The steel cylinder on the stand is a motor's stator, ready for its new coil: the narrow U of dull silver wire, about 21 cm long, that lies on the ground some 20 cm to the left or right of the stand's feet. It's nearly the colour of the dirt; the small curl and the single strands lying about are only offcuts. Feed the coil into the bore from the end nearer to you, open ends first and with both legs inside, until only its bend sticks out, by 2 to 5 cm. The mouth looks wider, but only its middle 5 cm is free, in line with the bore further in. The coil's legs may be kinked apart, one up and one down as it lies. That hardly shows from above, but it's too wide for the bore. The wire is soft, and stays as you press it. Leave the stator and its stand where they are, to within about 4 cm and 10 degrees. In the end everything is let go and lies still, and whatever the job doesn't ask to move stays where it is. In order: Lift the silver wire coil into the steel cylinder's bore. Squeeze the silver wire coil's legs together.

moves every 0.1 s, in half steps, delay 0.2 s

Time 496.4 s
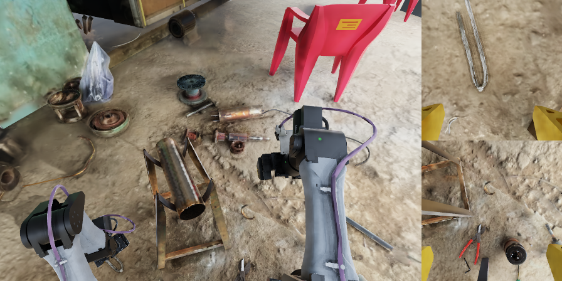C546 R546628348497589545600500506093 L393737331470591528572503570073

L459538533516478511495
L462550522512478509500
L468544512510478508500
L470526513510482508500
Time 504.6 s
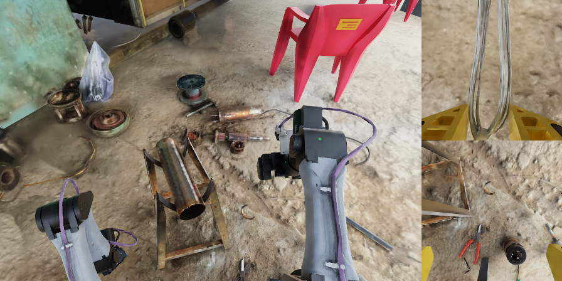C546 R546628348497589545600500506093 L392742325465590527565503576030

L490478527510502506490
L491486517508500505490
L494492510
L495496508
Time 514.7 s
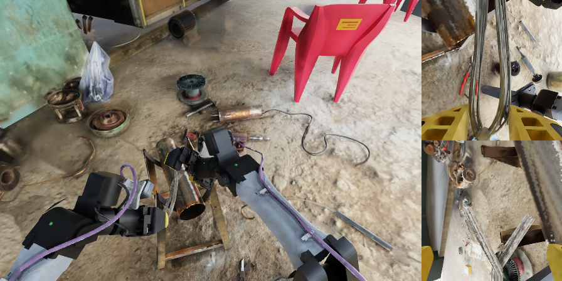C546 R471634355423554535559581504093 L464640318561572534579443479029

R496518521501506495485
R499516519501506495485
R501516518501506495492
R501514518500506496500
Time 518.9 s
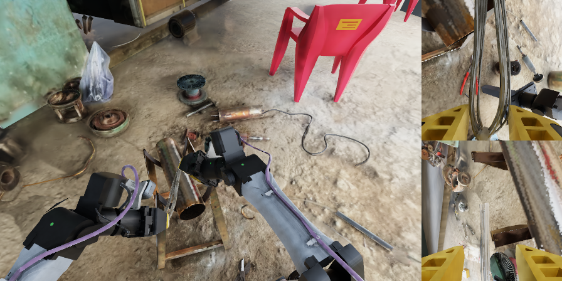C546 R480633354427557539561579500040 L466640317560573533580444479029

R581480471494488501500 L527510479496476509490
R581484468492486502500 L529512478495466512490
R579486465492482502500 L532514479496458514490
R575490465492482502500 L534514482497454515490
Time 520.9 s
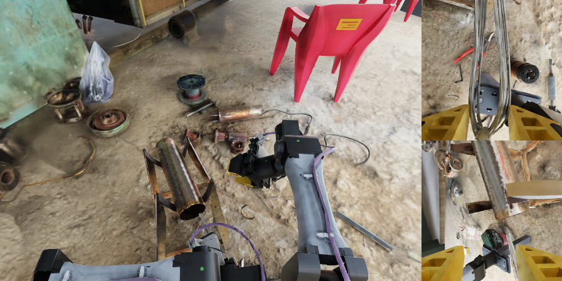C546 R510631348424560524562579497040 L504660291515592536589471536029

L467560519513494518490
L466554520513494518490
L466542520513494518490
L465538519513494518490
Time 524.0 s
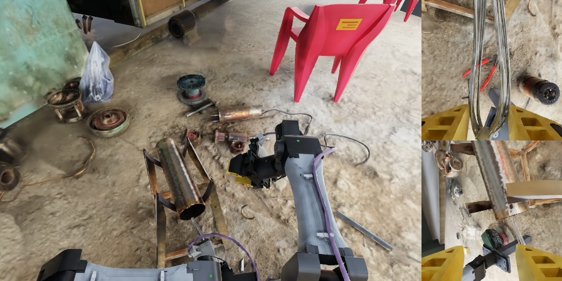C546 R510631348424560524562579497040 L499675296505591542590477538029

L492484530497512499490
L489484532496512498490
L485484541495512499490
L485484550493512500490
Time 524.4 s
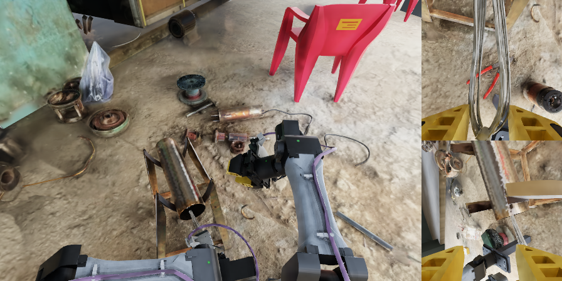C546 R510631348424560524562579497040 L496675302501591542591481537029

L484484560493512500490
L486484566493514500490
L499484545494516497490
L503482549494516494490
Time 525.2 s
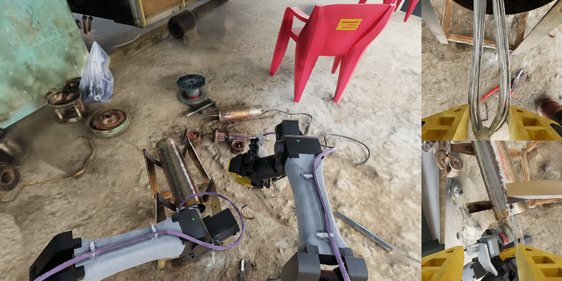C546 R510631348424560524562579497040 L484674322493593537592492537029

L507492556496508498490
L513490541497508495490
L513490534499508494490
L514492531500506493490
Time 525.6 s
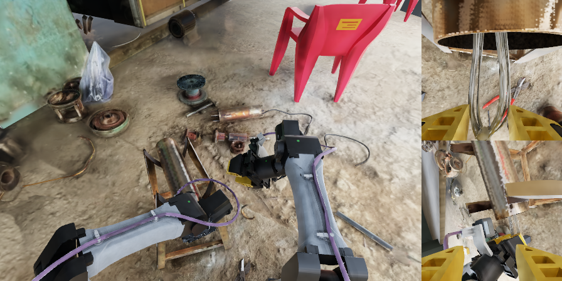C546 R510631348424560524562579497040 L482675330490593536593495537029

L514492531500504493490
L514492531500504493490
L513492530500504493490
L512492528500502493490
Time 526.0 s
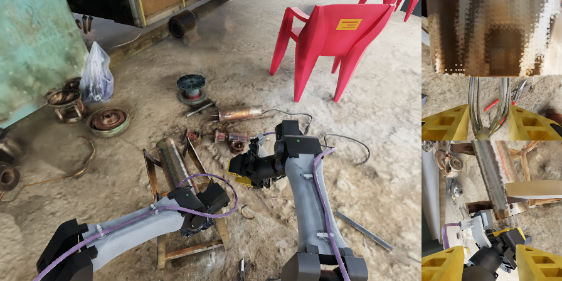C546 R510631348424560524562579497040 L481675333490593535593496536029

L513494527502502492490
L512494528502502492490
L513494522502502492490
L514494520500502493490
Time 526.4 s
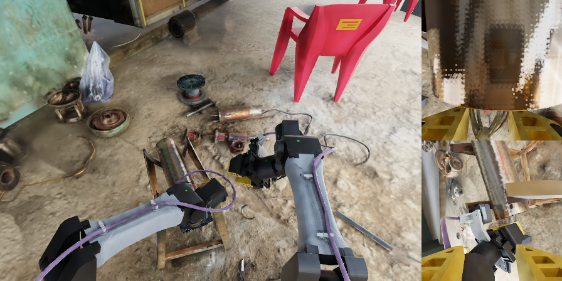C546 R510631348424560524562579496040 L480675336490593535593496537029

L515494514500502493490
L515492514500502493490
L516492511502504492490
L516492511502504492490
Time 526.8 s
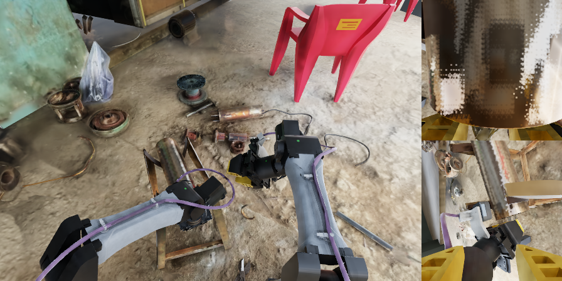C546 R510631348424561524562579496040 L480675337490593534593496538029

L518492510503504494490
L517492509503502494490
L516492507501502495490
L513494502
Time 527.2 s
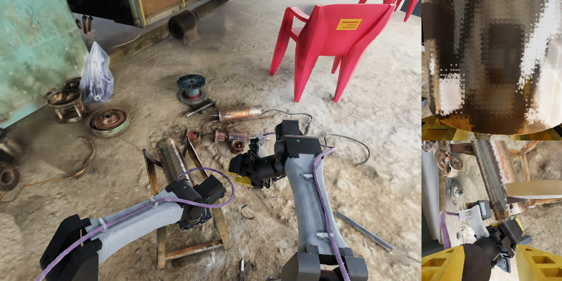C546 R510631348424561524562579496040 L480675338491594534593496537029

L510498501
L504500500
L503500498
hold
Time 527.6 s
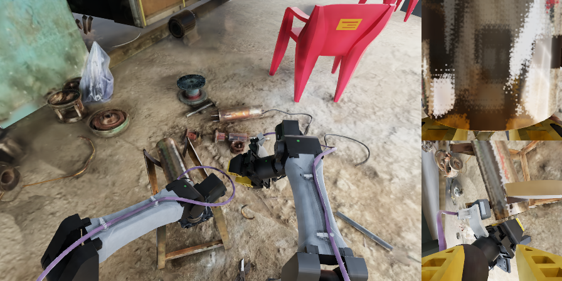C546 R510631348424561524562579496040 L481674338492594534593495536029

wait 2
L500500504
L499500510
L499500510
L498500508
L500500507
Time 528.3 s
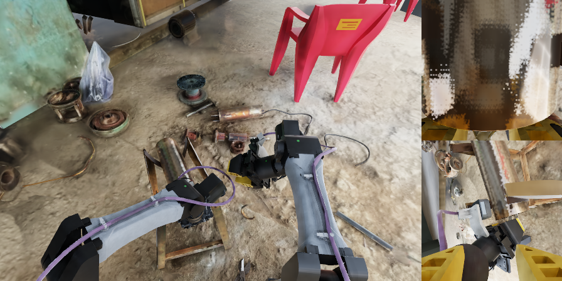C546 R510631348424561524562579496040 L481675338492594534593495536029

L499498505
L499498505
L499498505
L500498504
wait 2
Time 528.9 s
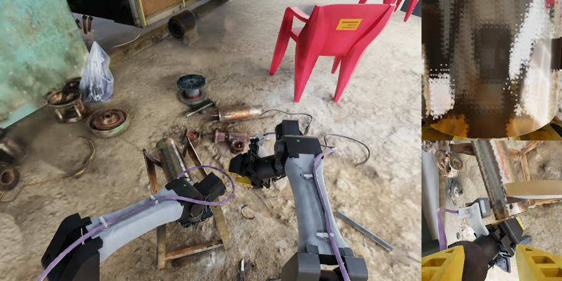C546 R510631348424561524562579496040 L481675339492594534593494536029

hold
hold
L500502500500500500528
L500500500500500500528
L500500500500500500524
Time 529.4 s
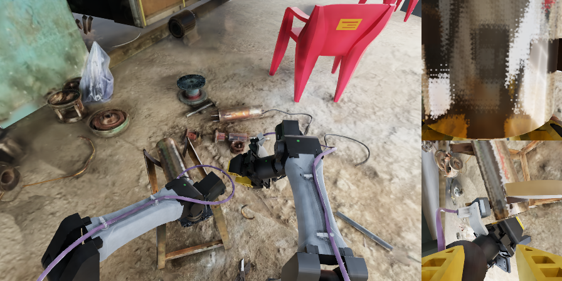C546 R510631348424561524562579496040 L481674339493594534593494536032

L496502498
L495504496
L495504496
L502498483
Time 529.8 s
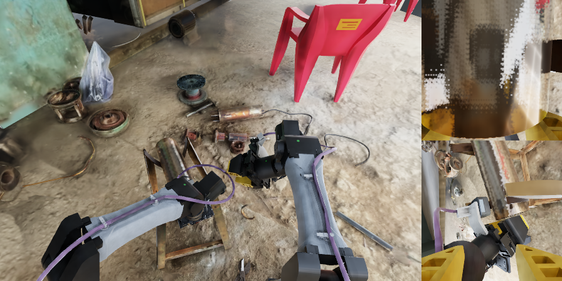C546 R510631348424561524562579496040 L481674340493593535593493536056

L507492468
L513482448
L520472435
L510472443
L502464448
L497460455503492501500
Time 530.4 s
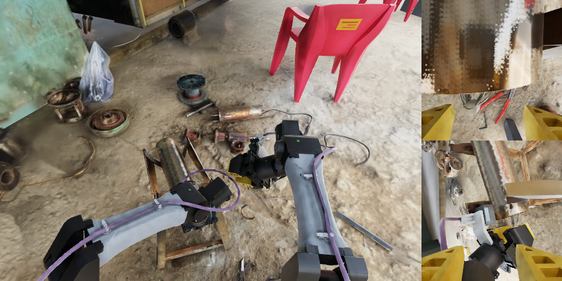C546 R510631348424561524562579496040 L486674333494594534594494533056

L497458455504494500500
L496460458504494500500
L490466467504494502500
L488468472504494502500
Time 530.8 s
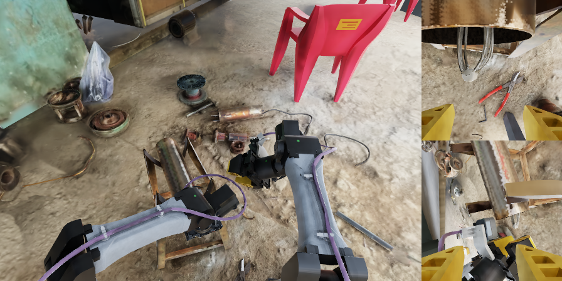C546 R510631348424561524562579496040 L488672328495594533594493534056

L488470475504496502500
L488470472
L490468471
L491466473504496500500
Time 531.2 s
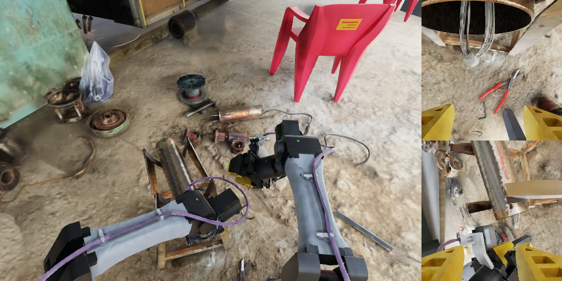C546 R510631348424561524562579496040 L489671325494594533593494535056

L489468477504496500500
L484470481505496501500
L485474486505496501500
L486474488
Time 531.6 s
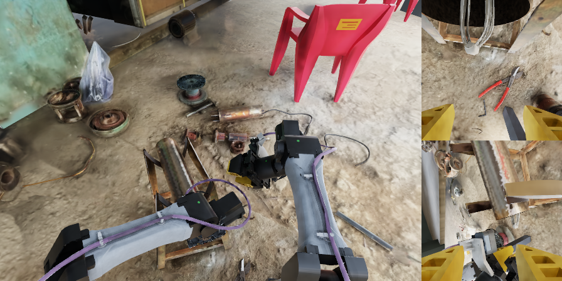C546 R510631348424561524562579496040 L490670323494594533593494535056

L484474489
L484474489
L488478491
L491486493
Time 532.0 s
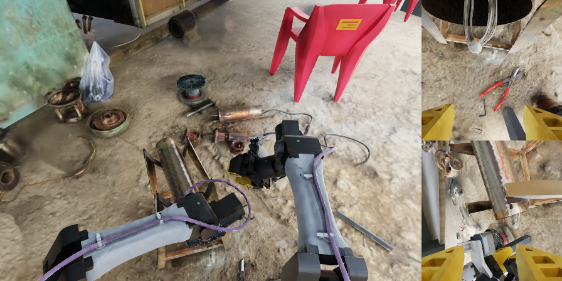C546 R510631348424561524562579496040 L489668322494594534593493536056

L495498499
L497504499
hold
hold
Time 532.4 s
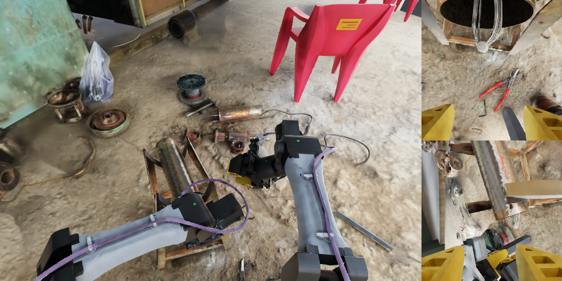C546 R510631348424561524562579496040 L488666322493593536593493537056

hold
hold
hold
hold
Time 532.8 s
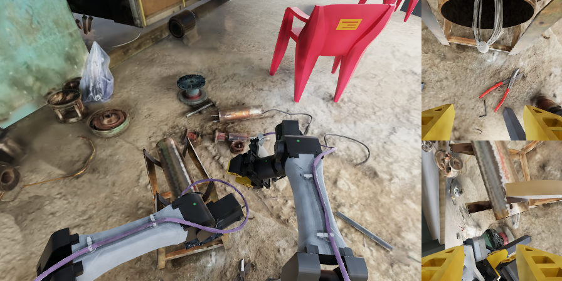C546 R510631348424561524562579496040 L488666322493593536593493537056

hold
hold
hold
hold
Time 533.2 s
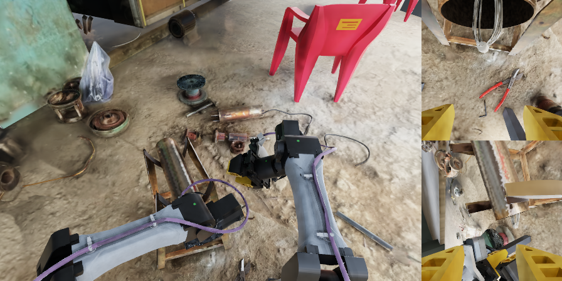C546 R510631348424561524562579496040 L488666322493593536593493537056

hold
hold
hold
hold
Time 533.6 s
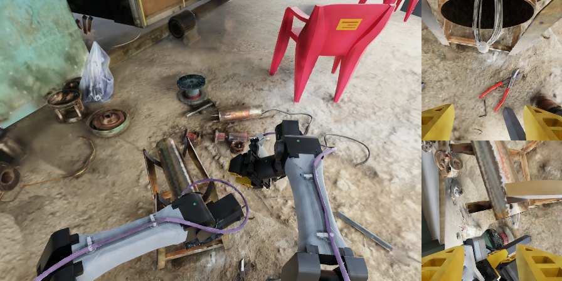C546 R510631348424561524562579496040 L488666322493593536593493537056

done
